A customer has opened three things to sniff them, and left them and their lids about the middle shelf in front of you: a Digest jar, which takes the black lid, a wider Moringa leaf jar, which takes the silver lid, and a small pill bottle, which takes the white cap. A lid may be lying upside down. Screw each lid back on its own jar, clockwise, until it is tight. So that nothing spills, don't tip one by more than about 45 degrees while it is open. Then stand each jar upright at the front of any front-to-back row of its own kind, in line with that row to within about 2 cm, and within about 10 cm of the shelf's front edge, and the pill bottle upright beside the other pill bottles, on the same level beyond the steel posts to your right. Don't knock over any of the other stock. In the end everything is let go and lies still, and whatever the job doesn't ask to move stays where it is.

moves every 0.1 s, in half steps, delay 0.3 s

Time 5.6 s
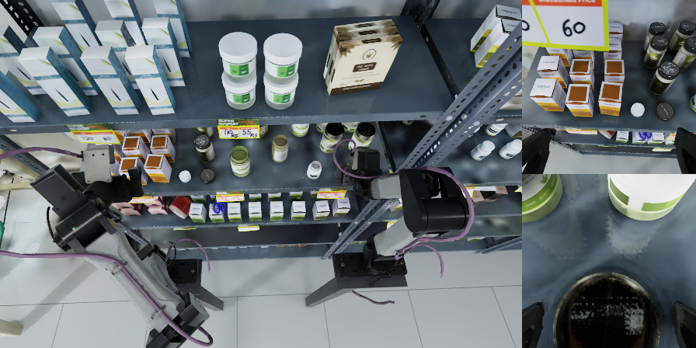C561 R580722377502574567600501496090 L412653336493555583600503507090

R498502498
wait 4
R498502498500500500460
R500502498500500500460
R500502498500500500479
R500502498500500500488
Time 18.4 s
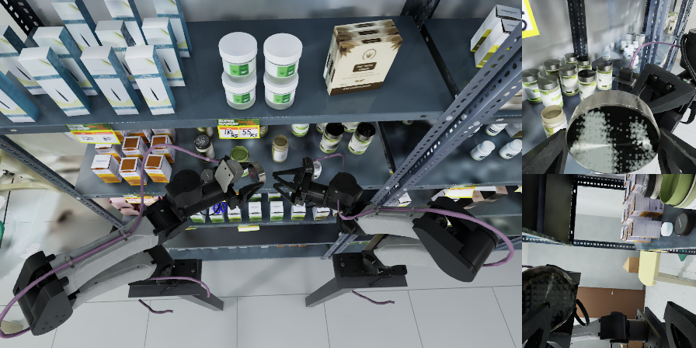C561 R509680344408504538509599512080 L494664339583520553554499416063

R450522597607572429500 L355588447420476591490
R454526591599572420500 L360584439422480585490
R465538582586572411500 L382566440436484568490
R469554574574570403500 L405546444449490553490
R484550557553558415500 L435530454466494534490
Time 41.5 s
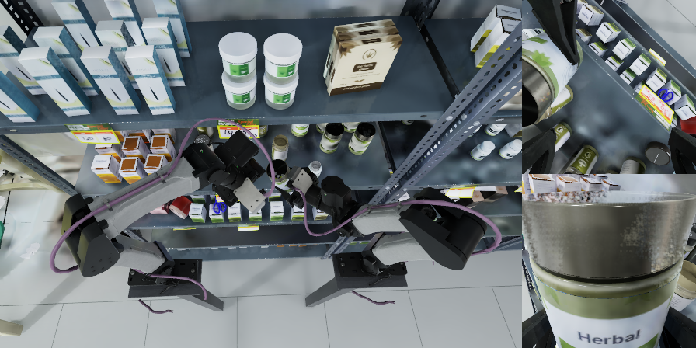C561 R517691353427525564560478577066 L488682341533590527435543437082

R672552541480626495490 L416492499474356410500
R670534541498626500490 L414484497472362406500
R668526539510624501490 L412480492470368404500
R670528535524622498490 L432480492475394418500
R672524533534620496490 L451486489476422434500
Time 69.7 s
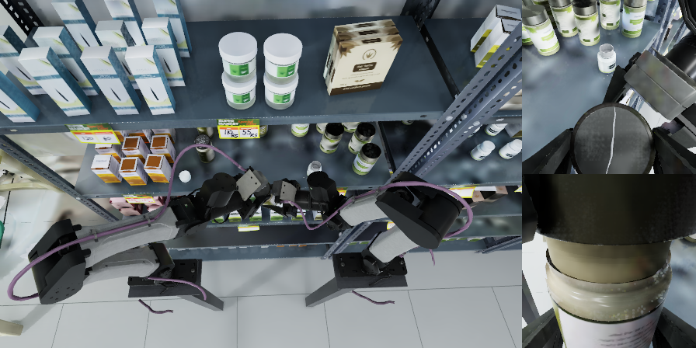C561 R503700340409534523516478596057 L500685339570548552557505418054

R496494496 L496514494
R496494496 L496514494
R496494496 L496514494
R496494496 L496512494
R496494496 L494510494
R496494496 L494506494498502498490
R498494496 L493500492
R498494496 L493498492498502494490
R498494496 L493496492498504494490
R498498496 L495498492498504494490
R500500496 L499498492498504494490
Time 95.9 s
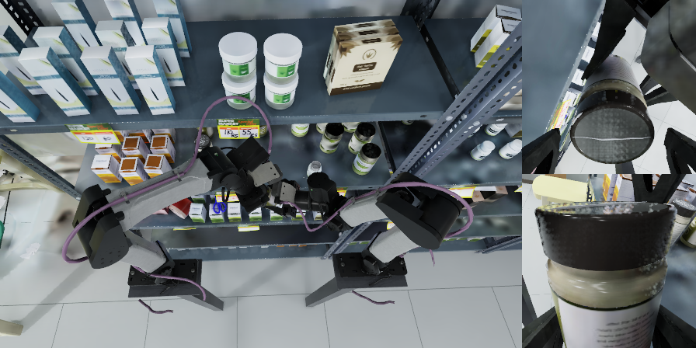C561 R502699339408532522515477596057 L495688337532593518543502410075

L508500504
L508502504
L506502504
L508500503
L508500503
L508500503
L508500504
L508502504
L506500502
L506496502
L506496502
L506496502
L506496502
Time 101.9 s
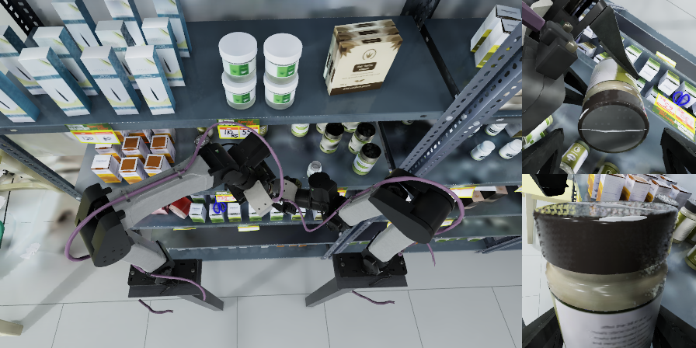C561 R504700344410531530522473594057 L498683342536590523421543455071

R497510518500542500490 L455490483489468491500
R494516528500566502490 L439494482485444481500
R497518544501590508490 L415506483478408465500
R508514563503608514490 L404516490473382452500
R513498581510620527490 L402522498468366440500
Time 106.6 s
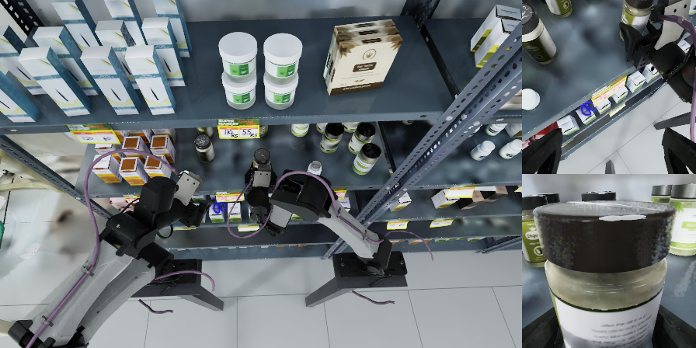C561 R500714377503502600600504497058 L455686333539568562584502446072

R504516500495500488500
R504518500495502488500
R504518500495500486500
R504518500495500486500
R504516500495500488500
R504518500495502488500
R504518500495500488500
R504518500495500486500
R504518500495502486500
R504518500495500488500
R504518500495500488500
R504518500495502486500
R504518500495502486500
R504518500495500486500
R504518500495500486500
R504518500495502486500
R504518500495500488500
R504518500495502488500
R504518500495502486500
R504518500495500486500
R506518498495500486500
R506520498495500486500
R506520498495502486500
R506520498495500486500
R506520498495500486500
R506520498495500486500
R506518500495502486500
R504514492495500486500 L496508508496490500500
R505510484495500488500 L491514513494482500500
R503496460495502488500 L478534535484458501500
R504484438495502488500 L469550554478436501500
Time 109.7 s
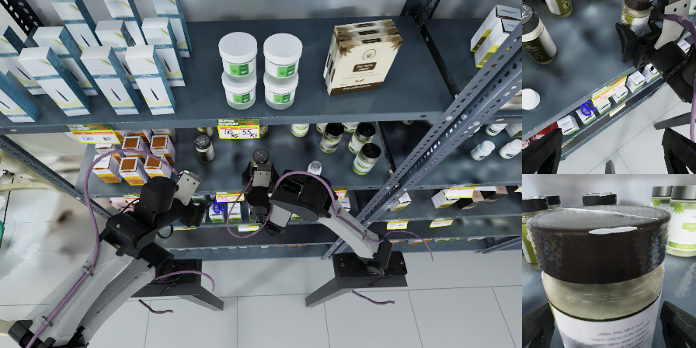C561 R499714377503502600600504497073 L455686333539568562584502446072

R509466414497502492500 L457562573476412500493
R522454407496504496500 L449566585482398499493
R569464428490510497500 L442562593494388500493
R609478453482514497500 L440558598506384502500
R648496473474520496500 L440552600520386505500
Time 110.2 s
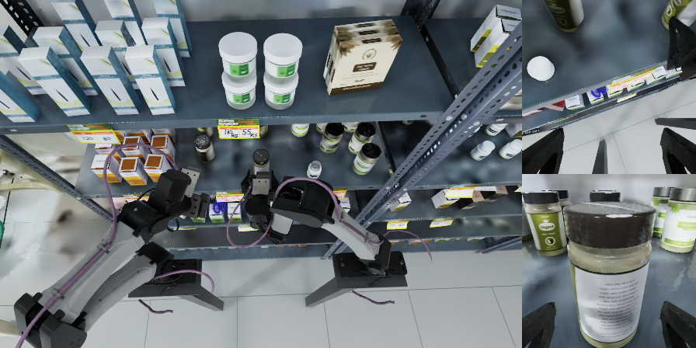C561 R499712368500504600600499500073 L450697339516579559597500474068

R665508484468524496500 L441538604530388506500
R671520489464526496500 L456514593538410504500
R671530485460526495500 L465502578536430504500
R639534483462522492500 L477488549530456502500
R609534481467516490500 L484484531520472503500
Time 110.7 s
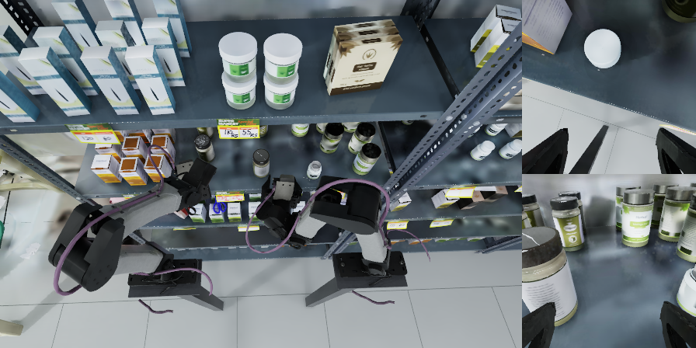C561 R519705360507515599600504493073 L440715353472583548592510537063

R567532480477508488500 L491484517514484503500
R545528483483504487500 L493488512508490504500
R529520486489502487500 L493492510506494504500
R523512489493502490500 L494492508504496506500
R521508491495502490500 L496492508504496506500
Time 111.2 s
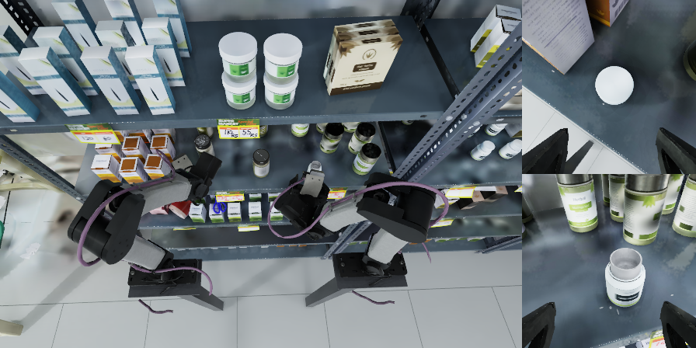C561 R539707360517532593598505481073 L438715360461577550582504558063

R520504493497502490500 L494494506502496506500
R520504493497502490500 L494494506502496506500
R518504493499502490500 L494494506502496506500
R520504493499502490500 L496494506502496506500
R520504493499502490500 L496494506502496506500
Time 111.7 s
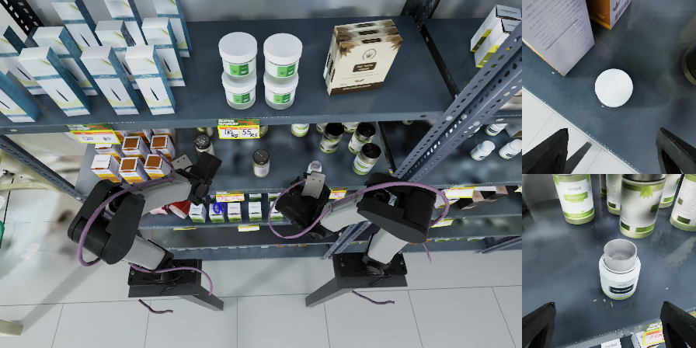C561 R540708359517534592598503481073 L438715360461577551581503558063

R520504493499502490500 L496494506502496506500
R518502495499502492500 L496494506502496506500
R518502495499502492500 L496494506502496506500
R514500495499502492500 L496496502
R514500497499502492500 L496498500
R514498497499502492500 L496498500
R512498497499502492500 L496498500
R512498497499502492500
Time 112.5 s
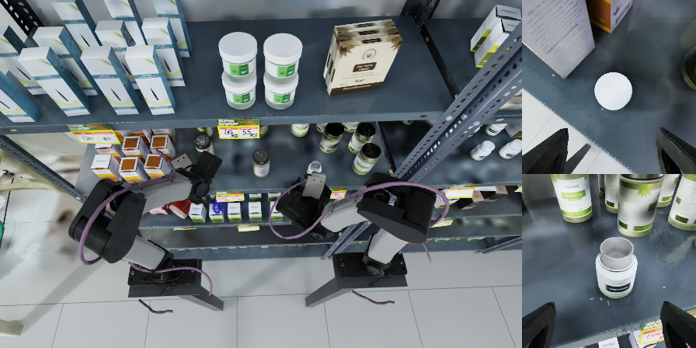C561 R541709359518534592598502480073 L438715361460576551580503560063

R512498497498502494500
R512498497500502494500
R510498497500502494500
R510498497500502494500
R510498497
R510496497
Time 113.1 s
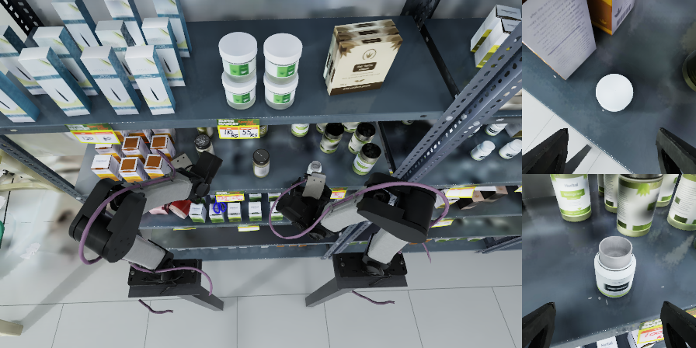C561 R541709358518534592598501480073 L437715361459575551580503560063

R510498497
R510496499
R510496499
R510496499
R512500505 L497506508
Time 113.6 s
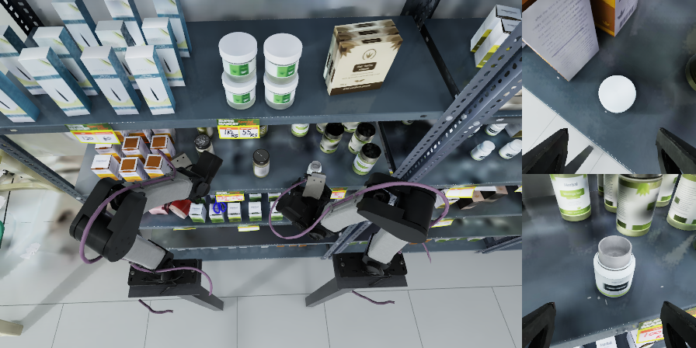C561 R541709358518535592598501480073 L437714361457575551580504560063

R513504513 L493512514
R518516533 L486528529
R519530549 L479538545
R516538557498498496500 L479546551502506496500
R506534561500494498500 L483548549502508494500
R494524558502492502500 L493538540504510494500
R492520556502490502500 L500530530504510494500
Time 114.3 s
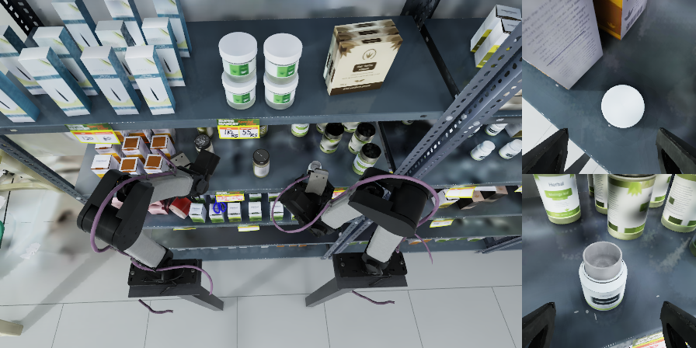C561 R545712364523534591597499476073 L433719364454575548578507563063

R487510545504490502500 L507518518502510494500
R484502537504492504500 L505512508502508494500
R480496525504492504500 L506510502500506494500
R485496515504494502500 L504510498498506494500
R489498509 L504512496498506496500
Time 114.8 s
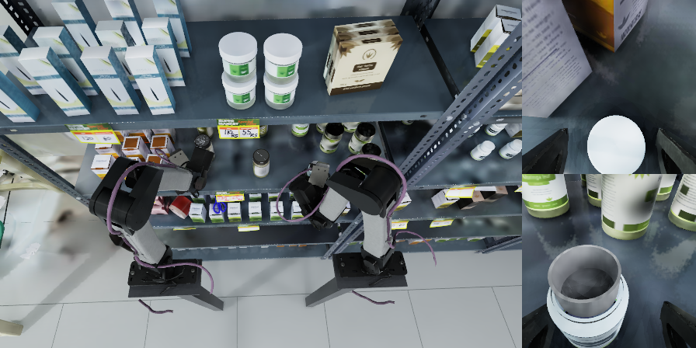C561 R549719373523536591597498477073 L431724370455574550579506562063

R494502506 L502512494498506496500
R494502506 L502512494498504496500
R496502504 L502512494496504496500
R496504504 L502510494496504496500
R496504504 L502510494496504496500
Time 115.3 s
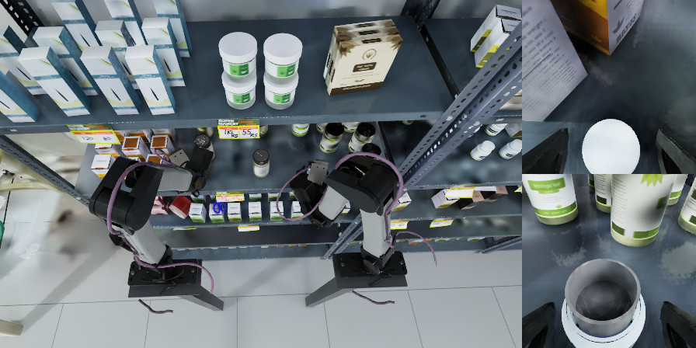C561 R547718375520534592598500479073 L431724371456574551579505561063

R496504504 L504510494496504496500
R496504504 L502510494496504496500
R496504504 L502510494496504496500
R496502504 L504510494496504496500
R496500504 L502510494496504496500
L502510494496504496500
L502510494496504496500
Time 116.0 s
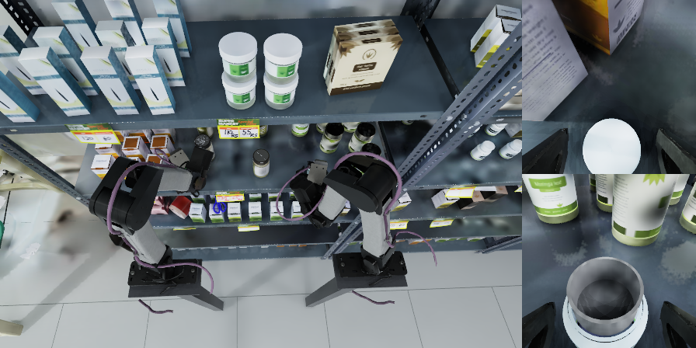C561 R547719375520534592598499479073 L431724371456574551579505561063

L502510494496504496500
L504510494496504496500
L502510494
L502508496
L500506496
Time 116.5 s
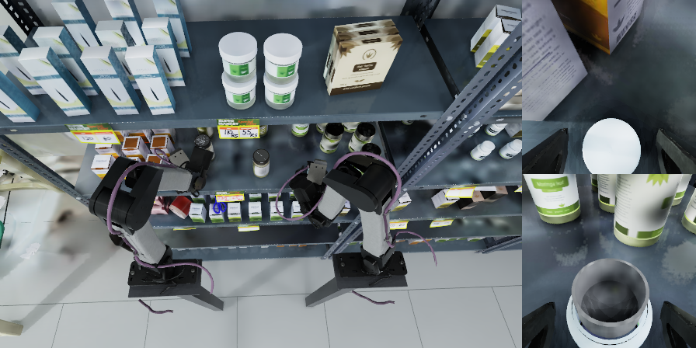C561 R546719375519534592598499480073 L431725371457574551579504561063

L500506496
L500506496
L500506496
L500506496
L500504498
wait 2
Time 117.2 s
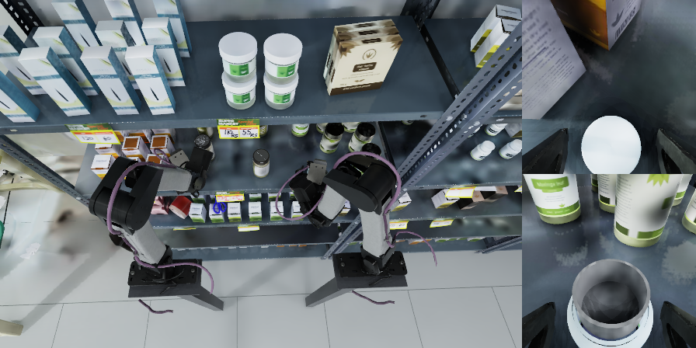C561 R546719375519534592598499480073 L431725371458575550580504560063

hold
R500500500500500500460 L500500500502500500461
R500500500500500500460 L500500500502500500461
R500500500500500500477 L500500500502500500479
R502500500500500500487 L500500500500500500486
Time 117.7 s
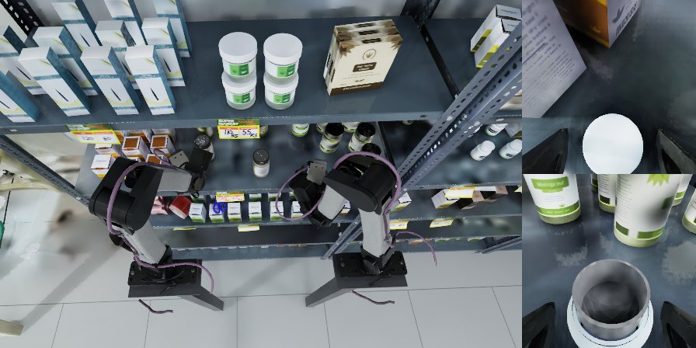C561 R546719375519534592598499480064 L431726370458576550580504560054

R502500500500500500487 L500500500500500500486
R502500500500500500487 L500498500500500500486
R500492496 L502492498
R499486492 L502486496
R485468479 L501468484494502498490
R472450468500498500490 L500450470490504493490
R432440460502496500490 L484436443479514483490
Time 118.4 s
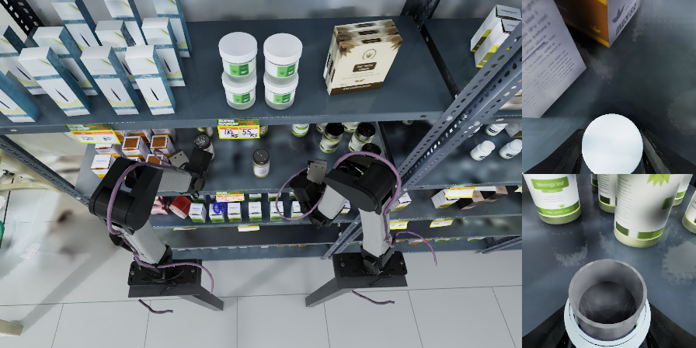C561 R546719375519534592598499480046 L431726370459575551580504560038

R407446456500496500490 L467434420472522472490
R389464457498496496490 L451438393474534468490
R389476455498496494490 L452448373478546467490
R392484459499498490490 L462444369496554474490
R392496463499498488490 L476436380515560481490
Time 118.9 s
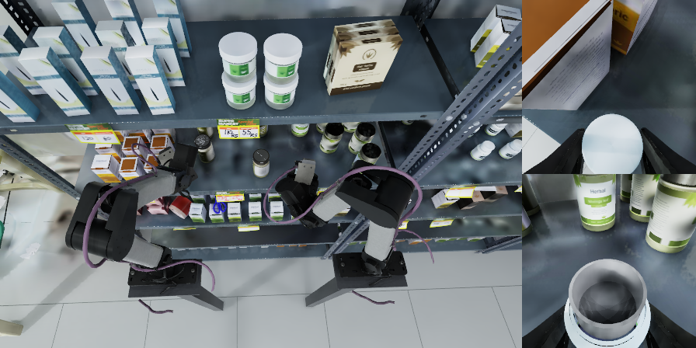C561 R531710371510534593599503488046 L426714364468581549582498557038

R390502469499496486490 L485426391532560500490
R387500475501496488490 L490420399543558515490
R383502483503494490490 L499416414546554531490
R379504488505494490490 L507412426549552543490
R378510494505492490490 L527428454540552539490
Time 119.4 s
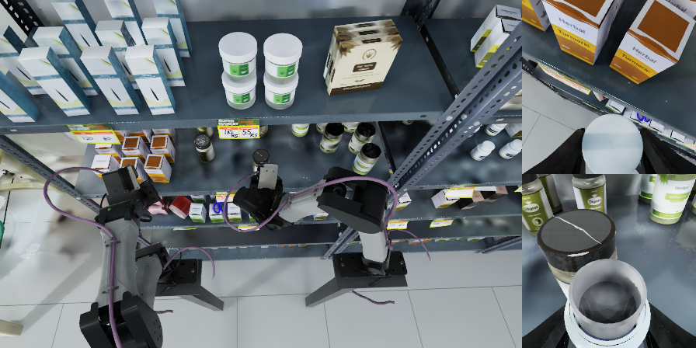C561 R501707365501536593600503497046 L409698341483576562589485542038

R376514498505490490490 L537426480538550538490
R376520502505490488490 L553436511530552530490
R373524506505488488490 L549452519525542520490
R398530504503490488490 L541464521517530511490
R422536501501490486490 L529470516514520507490
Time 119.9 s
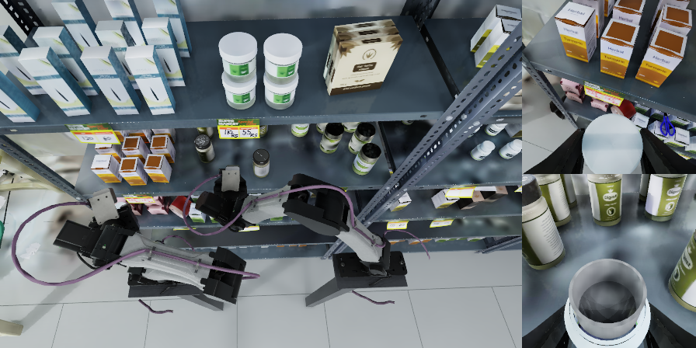C561 R472710365493535593600505505046 L401688325475557578594497533038

R460538495501492486490 L519472511512512505490
R482540493499496488490 L515472511512510505490
R497530490501498492490 L513472511510508505490
R495520490 L513474509510508503490
R497516490 L511474509510506503490
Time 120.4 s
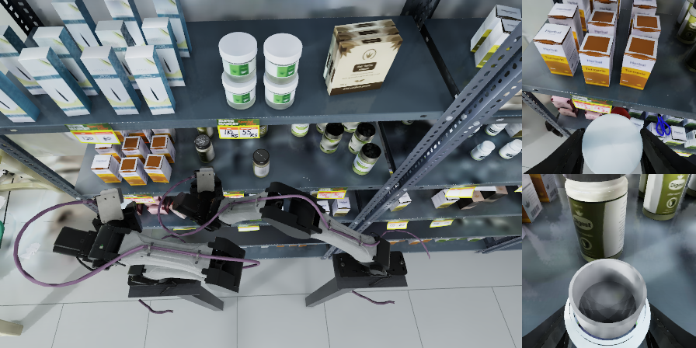C561 R453717367489534593599502511046 L405686326482552583598501520038

R497516490 L511474509510506503490
R497516490 L511474509510506503490
R499516488 L511474509510506503490
R499516488 L511474509510506503490
R499516488 L511474509510506503490
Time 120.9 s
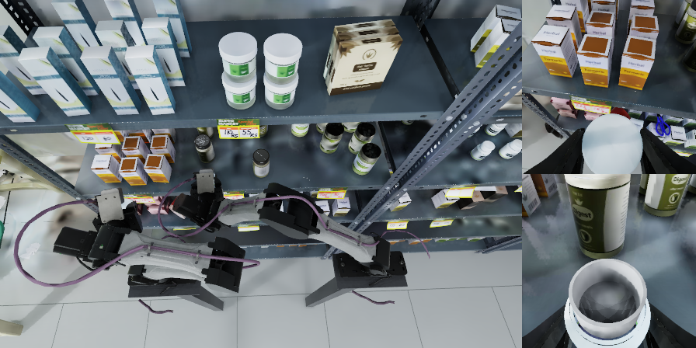C561 R453718367489533594599501511046 L405686327483552584598501520038

R499516488 L511474509510506503490
R499516488 L510478507508506503490
R499516488 L508484504506504502490
R499516488 L506492502
R499516490 L504496502
R499516490498498496490
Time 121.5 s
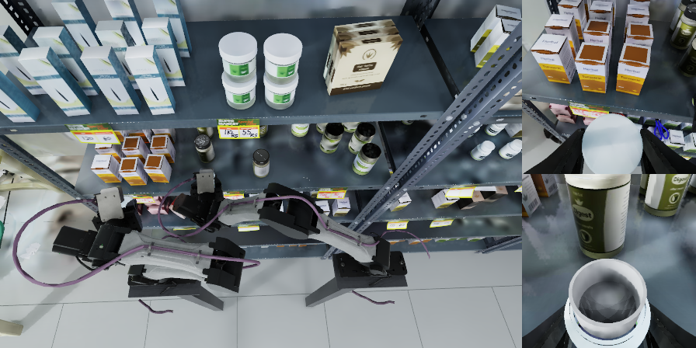C561 R453718367489533594599501511046 L406683327484549586598501518038

R499516490496496496490
R499516490496496496490
R499516490496496496490
R499516490496496496490
R501516490496496496490
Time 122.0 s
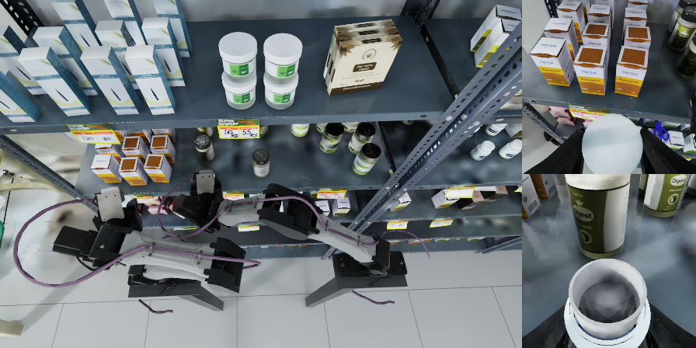C561 R453718367490532594599501510046 L407683328484548586599502517038

R501516492496496496490
R501516492496496496490
R501516492496498496490
R503516492496498496490
R502516494496498496490
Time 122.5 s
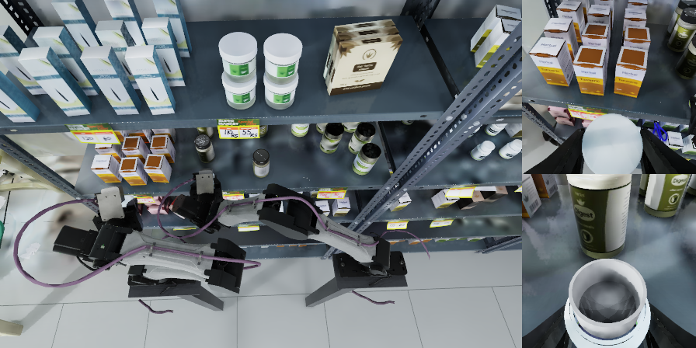C561 R453718367490532594599501511046 L407682328484548586598501517038

R502516494496498496490
R502516494496498496490
R502514494496498496490
R500506494
R502498494496498498490
R502500494496498498518
R502500494496498498518
R502498494498498498514
R504496498
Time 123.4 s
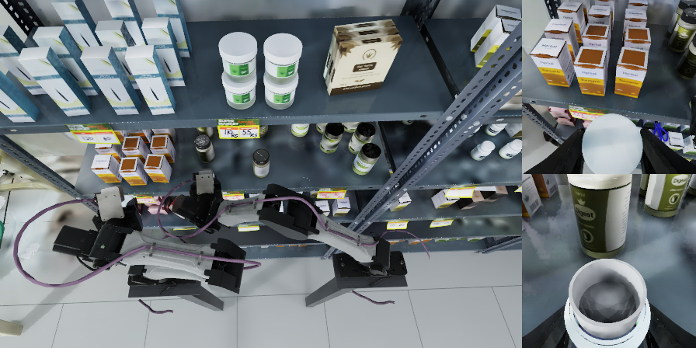C561 R453718367490533594599501511047 L407682328484548586598502517038

R508494503
R508494503
R508494504504502500500
R508494504508502501500
R508496504520502501500
R508496504532502500500
R510494507544504503500
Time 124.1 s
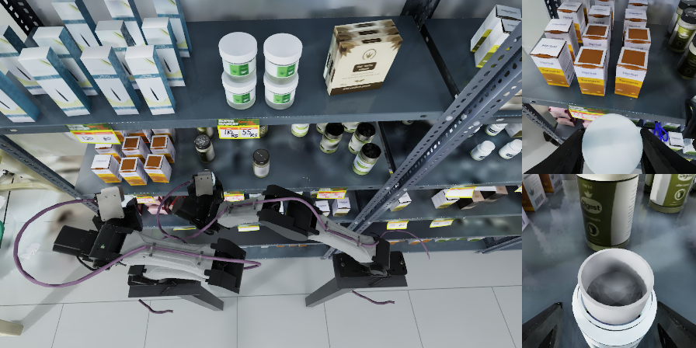C561 R452719365488534593599501513062 L407682328484548586598502517038

R509484509552506505500
R509480511552508505500
R513486511550506505500
R513490511540504503500
R511494509530500502500
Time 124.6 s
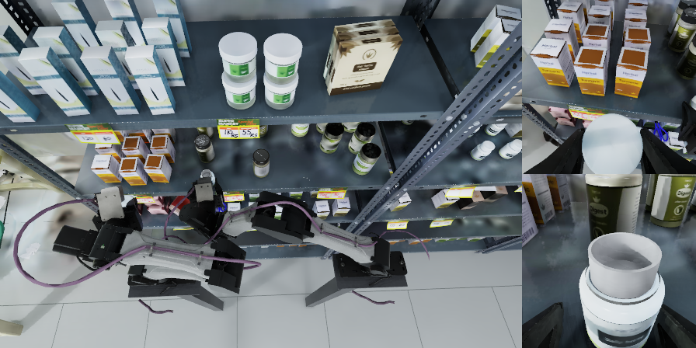C561 R451720364486513598599499514062 L407682328484548586598502517038

R513500509516500497500
R511504511508500495500
R511506513504502494500
R511506515
R511506515
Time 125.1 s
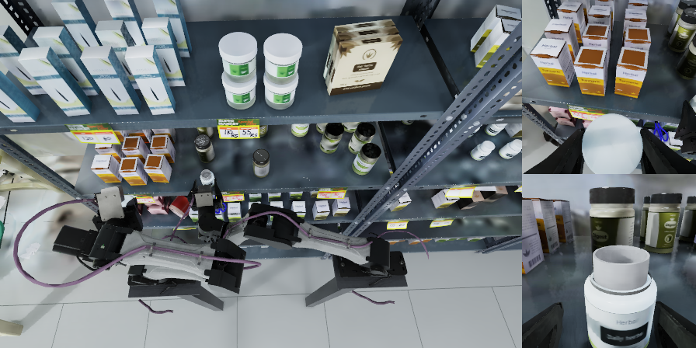C561 R451718363487492599599500513062 L407682328484548586598502517038

R511506515
R511506515
R511506515
R511506515
R511506515
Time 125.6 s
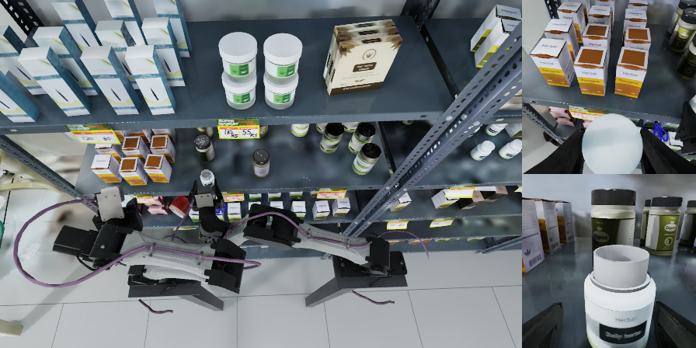C561 R451718363486490599599498513062 L407682328484548586598502517038

R509506515
R509506513
R507506512
R507508510
R507508510
R509508515
R511508517
R511508517
R511508517
R511508515
R509510515
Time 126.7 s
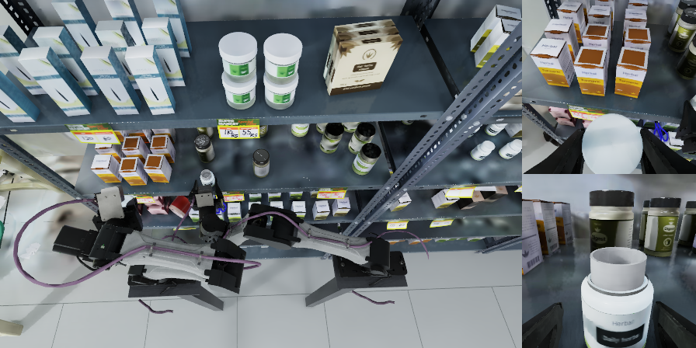C561 R451718363487490599599498513062 L407682328484548586598502517038

R509510515
R509510515
R509510515
R509510515
R509510515
R509510515
R509504511
R509498509
R509498509
R509498509
R509498511496502496469
R509498511496502496469
R505498508496502498483
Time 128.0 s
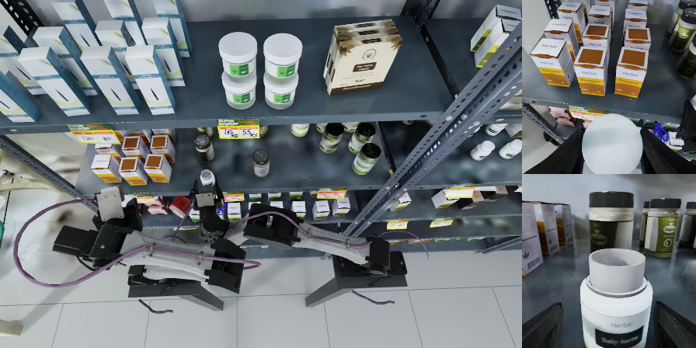C561 R451718363486489598599499514062 L407682328484548586598502517038

R503496508498502498487
R505496508498502498487
R505498508496502498487
R506490504
R506484500
R513456491498498496490 L510508503498506500490
R519432479501494492490 L522514505496510500490
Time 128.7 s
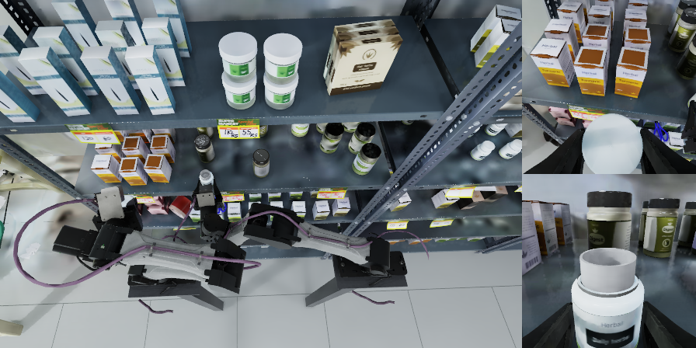C561 R452718363486489598599498514045 L407682328484548586598502517038

R540398466505478484490 L555530516490526499490
R549364457511462485490 L581548521484536497490
R559336448513440485490 L605562523480544497490
R558316446514424493490 L603566521478540497490
R564324440508412497490 L597554520482532501490
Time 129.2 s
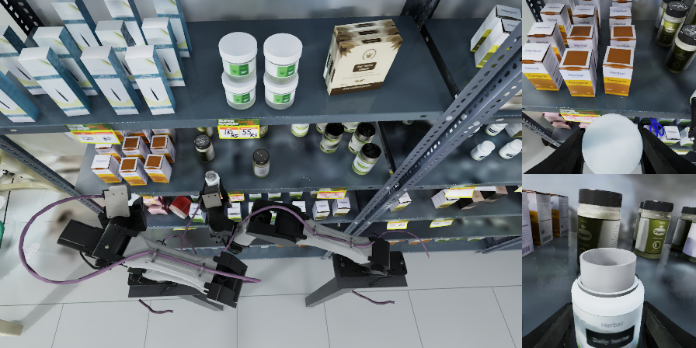C561 R460717361480494598597485519045 L413683330494550587600505504038

R566346434504404496490 L587544526486522503490
R567386422498396494490 L582524531494514506490
R568422412491390491490 L582510539502508504490
R566466406485388491490 L588492540508508501490
R565494398479388491490 L600480536514514495490
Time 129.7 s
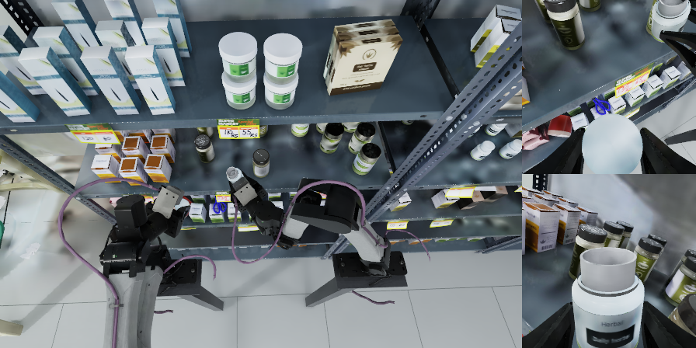C561 R482696354441502581577469556045 L444694330537561570587504450038

R542508400480402495490 L610460529519520485490
R524510401484416499490 L619444522521526479490
R499494418494438504490 L621428512520528473490
R490478435501458508490 L624412508520532467490
R489468455505474508490 L600414508518524469490
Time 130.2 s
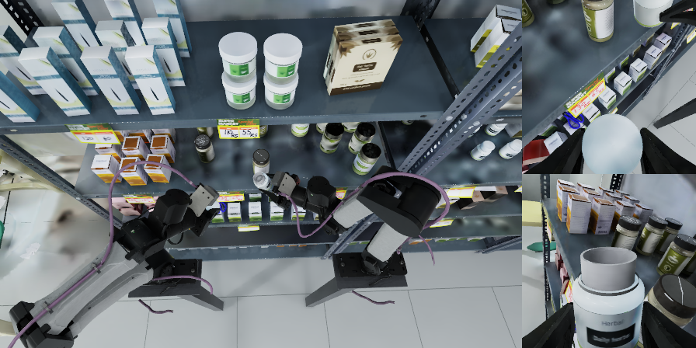C561 R502694348411518541537476590045 L466695330551564557571505430038

R492466471507484508490 L578426507514518471490
R493466480509488509490 L548448505509510479490
R495464484509490511490 L528464504507506484490
R495462486511492511490 L518472505505502488490
R495462488511494511490 L514478505505500490490
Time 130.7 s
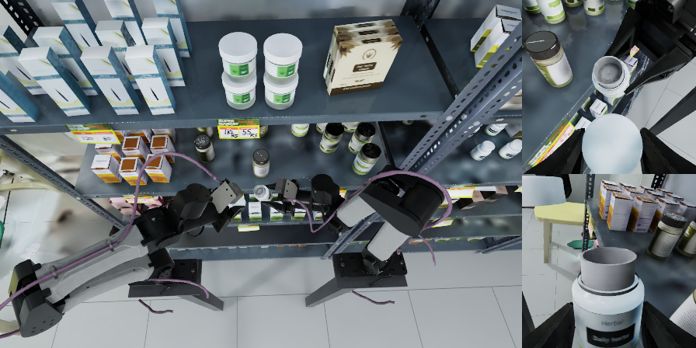C561 R502697340405521522519482597045 L484687330567555550558503418038

R495464488511494511490 L512480505505500490490
R495464488511494511490 L512482507504500492490
R495464488511494511490 L509482509504500492490
R495462488511494511490 L507484508504500492490
R495462488511494511490 L507484508504500492490
